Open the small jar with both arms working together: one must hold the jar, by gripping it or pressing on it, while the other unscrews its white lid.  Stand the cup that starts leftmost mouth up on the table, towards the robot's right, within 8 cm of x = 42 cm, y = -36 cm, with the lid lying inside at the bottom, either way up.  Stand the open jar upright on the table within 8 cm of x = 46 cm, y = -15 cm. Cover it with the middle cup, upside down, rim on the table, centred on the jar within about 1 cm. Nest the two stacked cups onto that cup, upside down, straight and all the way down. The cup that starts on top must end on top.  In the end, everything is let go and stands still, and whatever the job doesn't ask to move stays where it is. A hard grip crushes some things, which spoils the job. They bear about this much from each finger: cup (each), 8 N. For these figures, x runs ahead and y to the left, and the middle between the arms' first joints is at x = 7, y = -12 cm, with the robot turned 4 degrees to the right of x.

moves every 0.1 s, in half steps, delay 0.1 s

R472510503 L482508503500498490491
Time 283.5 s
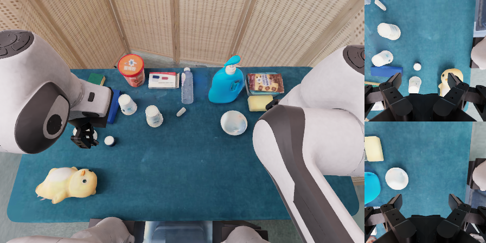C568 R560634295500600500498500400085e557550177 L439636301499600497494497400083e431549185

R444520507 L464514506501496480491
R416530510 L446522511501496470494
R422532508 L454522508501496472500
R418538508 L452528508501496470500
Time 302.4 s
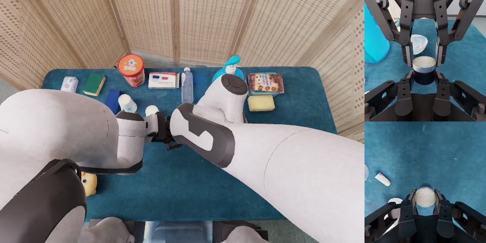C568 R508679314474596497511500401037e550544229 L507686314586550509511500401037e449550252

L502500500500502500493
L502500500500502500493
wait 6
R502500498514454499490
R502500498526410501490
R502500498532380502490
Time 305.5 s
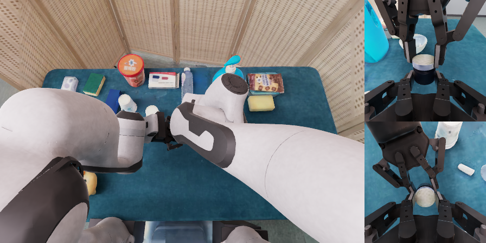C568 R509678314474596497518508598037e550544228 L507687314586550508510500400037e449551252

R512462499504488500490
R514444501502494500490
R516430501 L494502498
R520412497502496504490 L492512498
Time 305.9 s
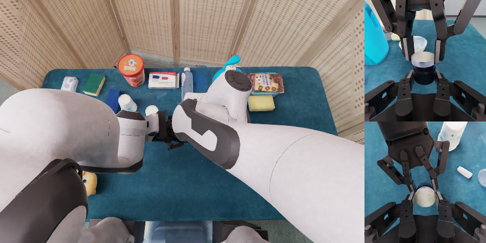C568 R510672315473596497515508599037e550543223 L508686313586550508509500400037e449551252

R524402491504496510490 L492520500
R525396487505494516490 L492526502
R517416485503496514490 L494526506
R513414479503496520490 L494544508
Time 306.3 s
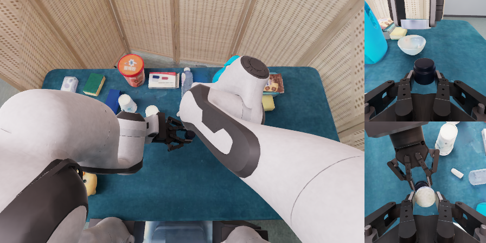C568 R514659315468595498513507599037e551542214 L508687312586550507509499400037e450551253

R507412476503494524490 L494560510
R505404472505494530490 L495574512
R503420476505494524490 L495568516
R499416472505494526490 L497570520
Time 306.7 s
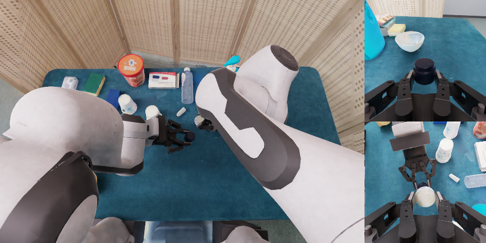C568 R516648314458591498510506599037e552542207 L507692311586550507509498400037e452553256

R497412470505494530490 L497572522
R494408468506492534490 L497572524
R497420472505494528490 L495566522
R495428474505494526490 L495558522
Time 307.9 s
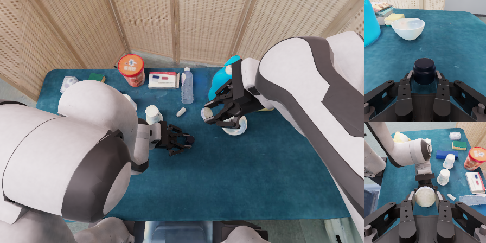C568 R518625309435576500504503600037e557544194 L508704311586550507510498401037e457561265

R491472482500496510490 L495528518
R491476484500496510490 L493526518
R489482487502498508490 L493524518
R487486489502498506490 L493524518
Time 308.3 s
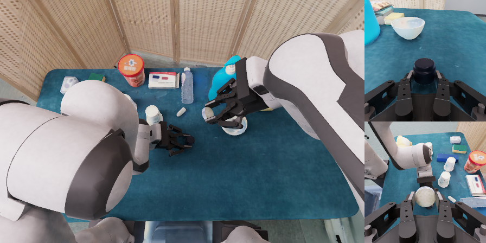C568 R518623309433575500503504600037e558544193 L508705311586550507510498401037e457562266

R487490489500498506490e509502490 L495522518
R487492489e509502490 L495522518
R487492489 L495520516
R492494490 L496516510
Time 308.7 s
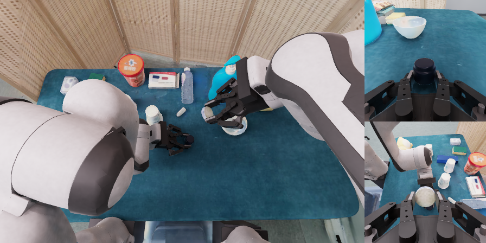C568 R517622308432574499502503600037e559544192 L507707313586550509511500401037e458563268

R494496492 L498508506
R498498492
R500502494
R500504496
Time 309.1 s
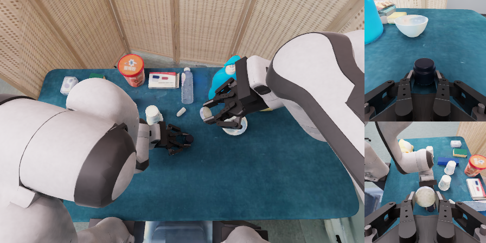C568 R517621307432573499502503600037e559544192 L507707314586549510511500401037e458564269

hold
hold
hold
hold
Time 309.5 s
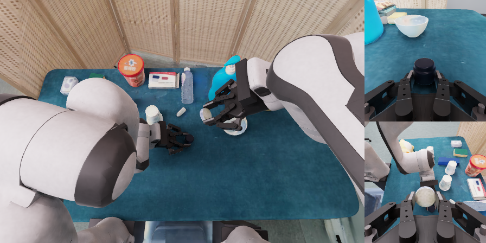C568 R517621307431573499502504600037e559545191 L507707314586549510511500401037e458564269

hold
R504470496502498510490 L500502498498500502535
R506440490505496520490 L500502498498500502535
R509414486505494528490 L500502498498500502533
R509422488505494522490 L500500498498500502525
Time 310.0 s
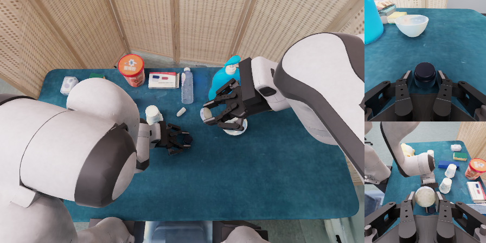C568 R517616305426567499501503600037e560545190 L507708314586550510511500401056e458564269

R507424490505494522490e529506483 L494490498498500500517
R504428490505494522490e533506486 L486482497498500500508
R500448494503494516490 L472456495
R500468498502496510490 L456430494
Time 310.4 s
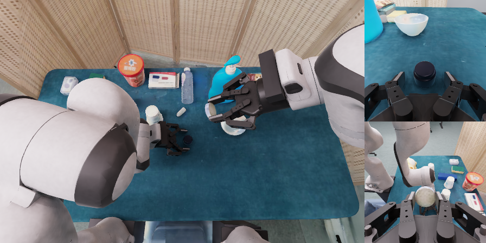C568 R518605303419558500499500600037e564546186 L506707314586551510511500401072e456562268

R500484500 L453424490
R498492502 L455404488492492502500
R498494502e516500507 L463392486486484507500
R500496502e520500507 L473388483485480511500
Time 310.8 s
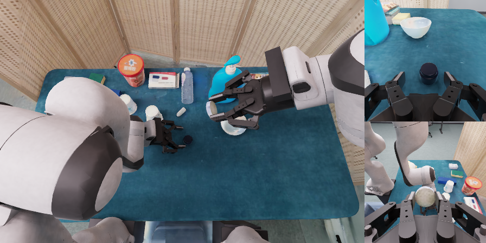C568 R518604303417556499498499600037e566547186 L500698316583554513517498401072e452556260

R500496504 L457390480481474513500
R504500506 L441400477477470515500
R506504506 L445424473481478511500
R506506504498500494490 L431440473480476509500
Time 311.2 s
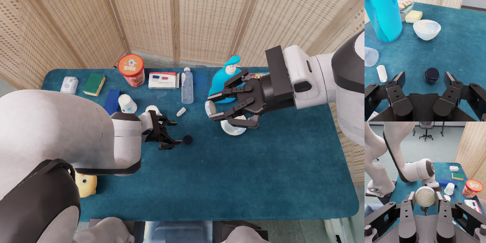C568 R518603303417556499497499600037e567547186 L495688317576562519530492405072e446549249

R504506504 L419454476481474511500
R502504504e520502503 L419466480481476511500
R500502504e524502503 L411468482480476509500
R498502504 L407470485480474509500
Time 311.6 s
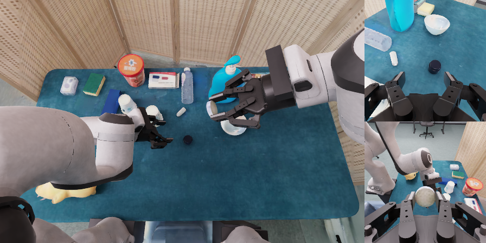C568 R518604303418557498497499600037e568547186 L484685316569569523543487411072e439545240

L409474484482476509500
L407476485483474511500
L405476483481472511500
L411476482480474509500
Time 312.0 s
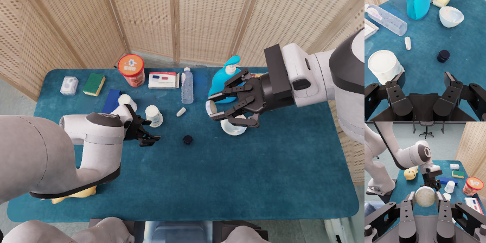C568 R518604304418557498498500600037e571547187 L468683317558577525558483420072e434543233

Re520504497 L409476484480474509500
Re522506497 L407478485481472511500
L411480482483474511500
R498496496 L411482482483472511500
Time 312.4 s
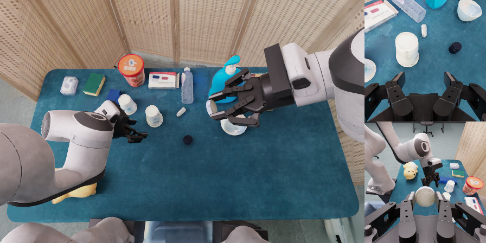C568 R518604304418557498497500600037e572547187 L454681318548584526570481431072e431543229

R500496496 L409482480481472511500
R502496496 L415484480482474509500
R502498496 L411484480481472511500
Re520506493 L409484480481470511500
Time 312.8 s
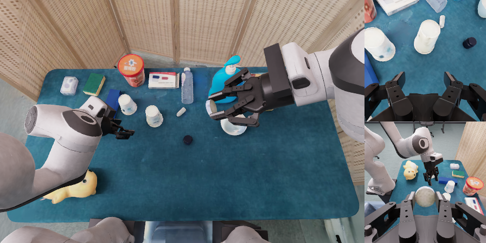C568 R518604304418557498498500600037e574547187 L440680319539589524580481443072e429542225

Re524506493 L415486480481472511500
L415488480481472513500
R498502496 L415488480481472513500
R498504496 L421490482481474513500
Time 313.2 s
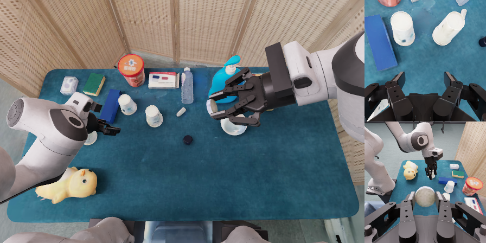C568 R518603304418557498497500600037e575548187 L427678319528593522589483457072e429542223

R500504498 L417488484481472513500
R500504498 L413488486479472513500
Re516506497 L419490486479472511500
Re518506497 L415496484475472511500
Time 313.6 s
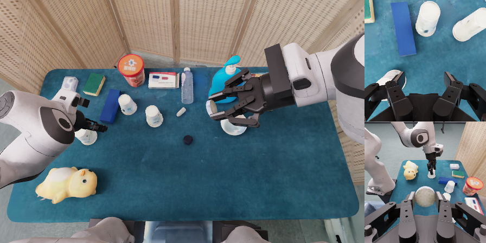C568 R518604304418557498498500600037e576548186 L414676319518597519595488472072e429542223

L411502484473470513500
L421508484475474511500
L427522486473472513500
L439532485475474511500
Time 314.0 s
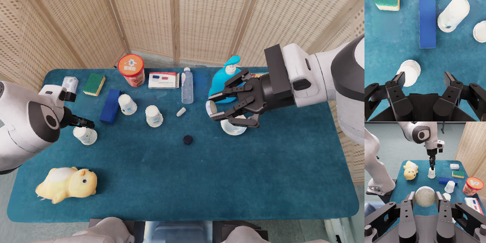C568 R518604303418557498498500600037e578549186 L402676319509599513599493486072e428542226

L447538485475476511500
Re516504499 L455536484476480509500
Re518504499 L467536484480484507500
L477534483482488507500
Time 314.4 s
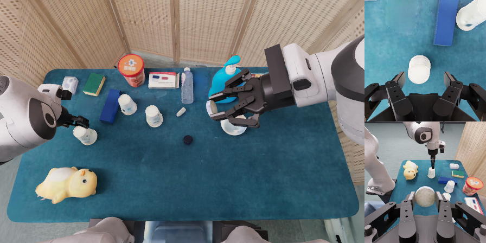C568 R518604304418557498498500600037e579549186 L397680319504600508600496495072e428543231

L485532483484490505500
L487530483486492505500
L487528485488494505500
L485526485488494505500
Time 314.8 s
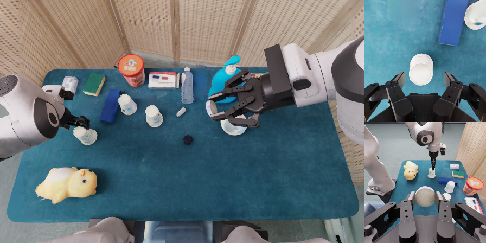C568 R518604304418557498498500600037e580549186 L397684319503600503600497500072e427544236

L485524485490494506500
Re512504499 L485520485492496504500
Re512504499 L487514487492496504500
L487510487494498504500
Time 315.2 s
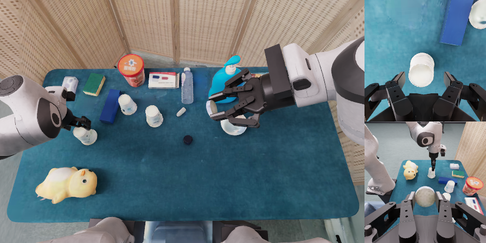C568 R518604304418557498498500600037e581549186 L397686319502600502600498501072e426544238

L487508487494498504500
L487506487494498504500
L487506485494498502500
L489506487
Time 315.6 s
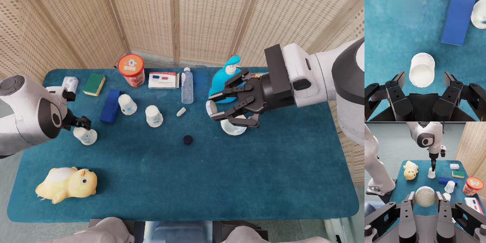C568 R518604304418557498498500600037e582550186 L395686318501600501600499502072e426545238

L493504488
L500502492
L502500496
L504498496
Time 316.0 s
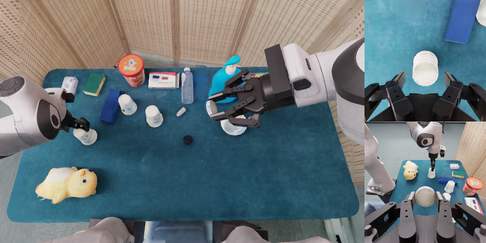C568 R518604304418557498498500600037e582550186 L395687317500600500600500502072e426545239

L502498498
hold
hold
hold
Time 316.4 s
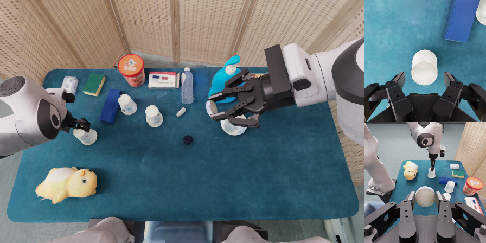C568 R518604304418557498498500600037e582550186 L395687317501600499600499502072e426545239

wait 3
L500504502
L500510504
L498516506
L498516506
L498520506
L498522508
L498526508
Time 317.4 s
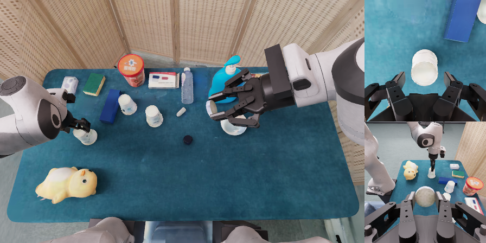C568 R518604304418557498498500600037e582550186 L395688317501600498600499502072e426545240

L498526510
L499528512504500502484
L499528512504500500484
L499524512504500500488
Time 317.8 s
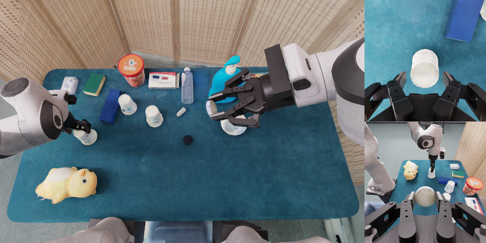C568 R518604304418557498498500600037e582550186 L395691317501600497600499502059e425546242

L501524512
L501522512
L501522512
L501522512
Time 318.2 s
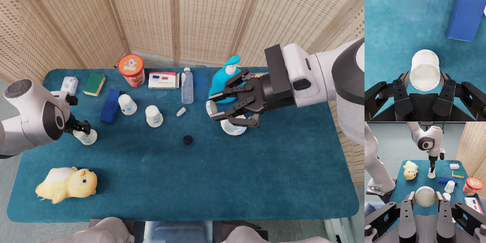C568 R518604304418557498498500600037e582550186 L395693317500600497600500502055e425546244

L501520512
L501520512
L501520512
L501520512506500500500
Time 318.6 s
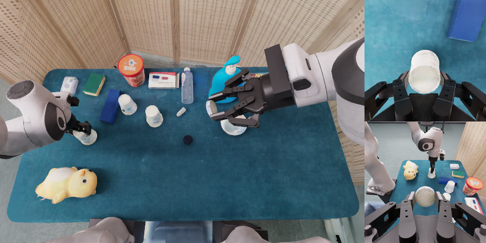C568 R518604304418557498498500600037e582550186 L394695317500600497600500502055e424547246

L501520512506500500500
L502520510
L502520510
L502520510
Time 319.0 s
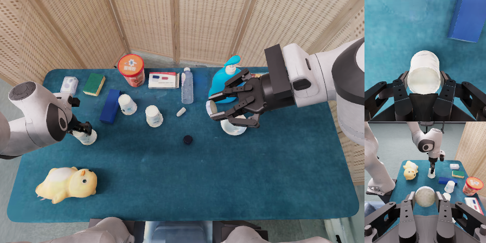C568 R518604304418557498498500600037e582550186 L394696317500600497600500502055e424548247

L502520510
L502522510
L502526510
L502528510
L502530508
L500500500500500500500
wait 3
L500480500
L500460500
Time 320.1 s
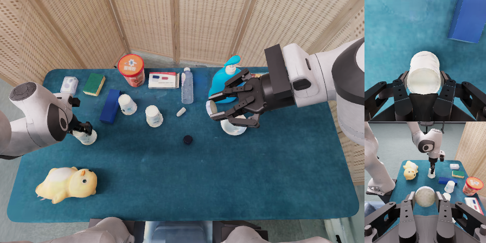C568 R518604304418557498498500600037e582550186 L394696317500600497600500503056e424547246

L500416500
L502376500
L502392498
L504424496
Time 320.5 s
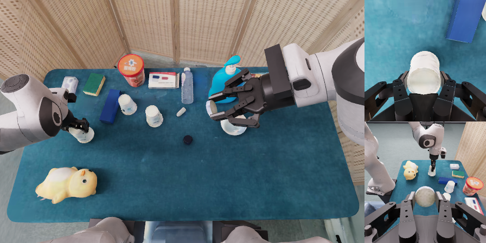C568 R518604304418557498498500600037e582550186 L394684318500600496600500502055e425545240

L506464492
L507492488
L507504488
L507504488
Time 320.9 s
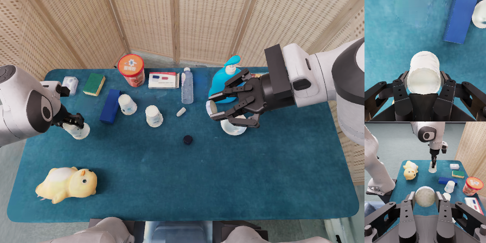C568 R518604304418557498498500600037e582550186 L394680318500600497600500502055e427544234

L506502492
L502498498
L500496502
L498494502
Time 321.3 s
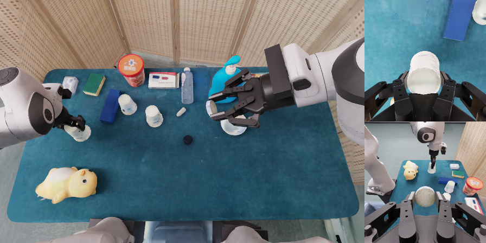C568 R518604304418557498498500600037e582550186 L395680317500600496600500503055e427544234

L498496502
hold
hold
hold
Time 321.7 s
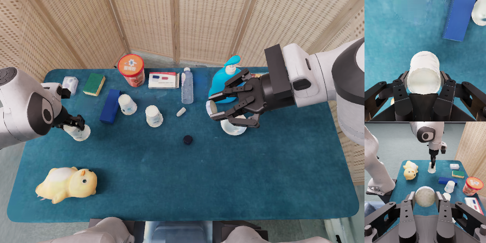C568 R518604304418557498498500600037e582550186 L394680317500600497600500503055e427543233

hold
hold
hold
L528486499501500484500
L554472493500500468500
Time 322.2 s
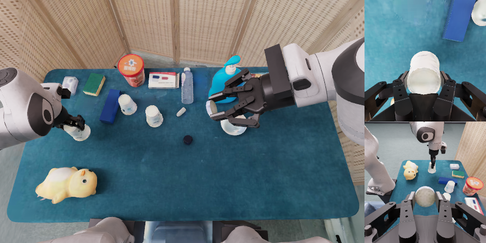C568 R518604304418557498498500600037e582550186 L395680317500600498600500503055e427543232

L554472493500500468500
L566460491500502460500
L578452490502502454500
L564460495502504462500
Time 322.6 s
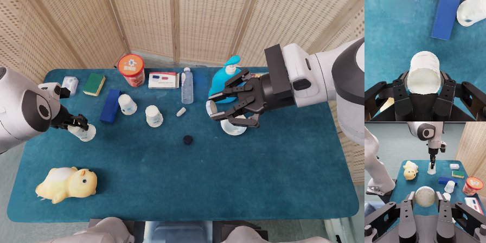C568 R518604304418557498498500600037e582550186 L403676315516599497599484505055e428543229

L570454499504504458500
L578448498504504452500
L566458501502504460500
L570452501504504456500
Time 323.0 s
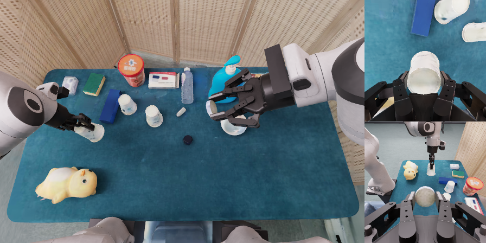C568 R518604304418557498498500600037e582550186 L412671313534594498594466505055e428542225

L578448502506502450500
L566456505506502458500
L570450505506502456500
L578444504506502452500
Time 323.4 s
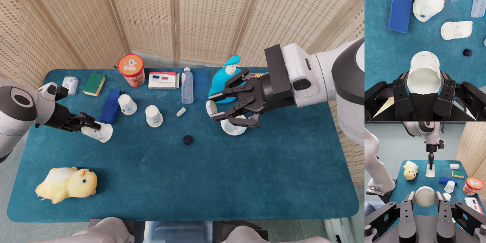C568 R518604304418557498498500600037e582550186 L421667311550586498586450505055e427542223

L564452507506502460500
L569448509508502456500
L576442506508502452500
L565450509508502460500
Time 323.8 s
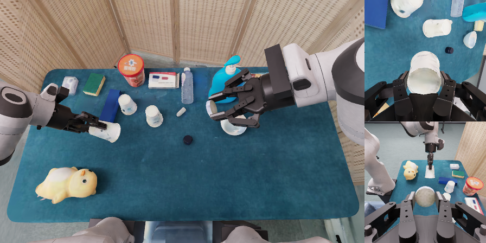C568 R518604304418557498498500600037e582550186 L430661310566575498575434506055e427542222

L569446509510502455500
L576442508510502451500
L563452509508500460500
L567452509508500456500
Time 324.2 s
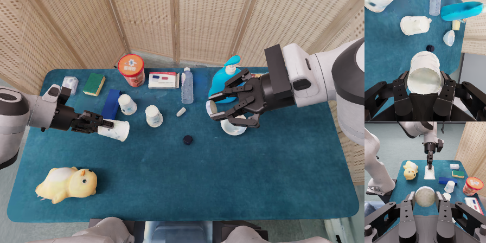C568 R518604304418557498498500600037e582550186 L440655309579561499561421505055e426542222

L574448506508500452500
L560458507508500460500
L564458507508500456500
L571452509510498451500
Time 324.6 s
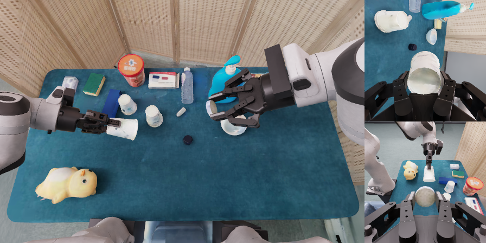C568 R518604304418557498498500600037e582550186 L449650307589546499546412505055e426542223

L557460511510498459500
L561458511510498455500
L569452509510498451500
L555460511508498460500
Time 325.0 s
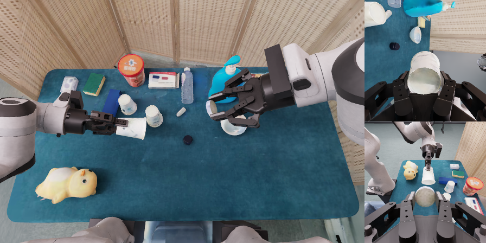C568 R518604304418557498498500600037e582550186 L458644306596528499528404504055e426543225

L559458511508496456500
L565452511508496452500
L551458514508496460500
L559458513510496457500
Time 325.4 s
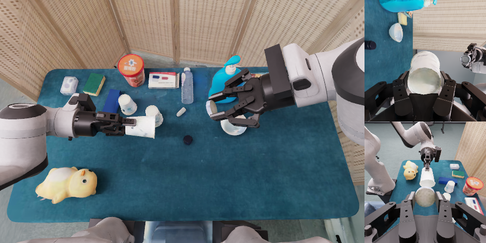C568 R518604304418557498498500600037e582550186 L467639304600509499509401505055e426543229

L565452513510494451500
L551460516510494459500
L559460513508494458500
L565456515508494452500
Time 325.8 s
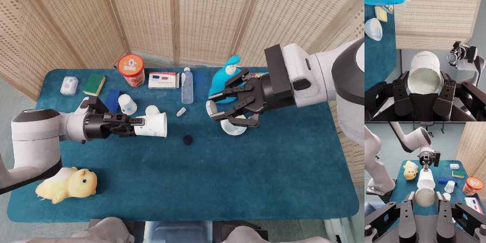C568 R518604304418557498498500600037e582550186 L476633303600491499491400504055e427544234

L551462518508494460500
L559462515508492458500
L559460515508492456500
L549462518508492462500
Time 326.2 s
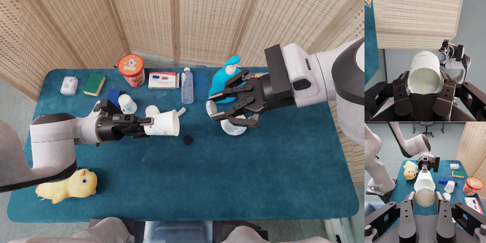C568 R518604304418557498498500600037e582550186 L485627302596472500472404504055e429545240

L547466516508492464500
L541470518508490466500
L537470520508490466500
L533474520509490470500
